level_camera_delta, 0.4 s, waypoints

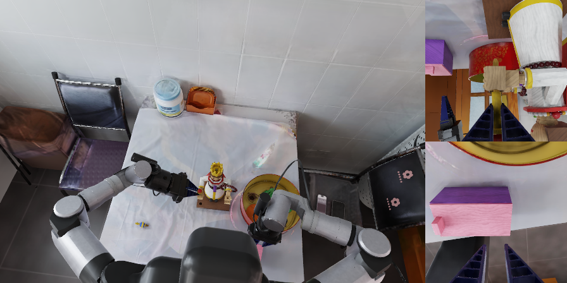R 214 1106 162, -5 99 -16, 96 0 -27, 23. L -33 1085 362, 79 61 -8, 11 -2 99, 10. Camera 1264, 2 87 49, 100 -2 0

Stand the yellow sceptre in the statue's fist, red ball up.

R500500500500501500501 L499502500501500501496
